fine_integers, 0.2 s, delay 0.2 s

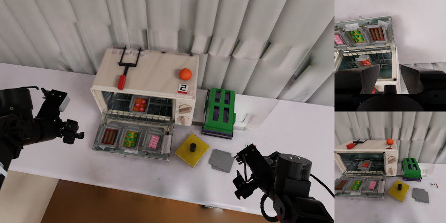R 294 -213 150, 63 20 -75, -58 76 -28, 72. L 308 316 234, 56 -9 -83, 14 99 -1, 39. Camera 47 -2 793, 53 8 -84, 14 -99 0
29404,-21331,14956,-8904,22556,-623,7198,30850,31611,23449,1788,25401,-642,3903

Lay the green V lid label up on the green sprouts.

31406,-19213,11287,-12210,23964,-524,7082,30848,31487,23579,1856,25332,-699,3968
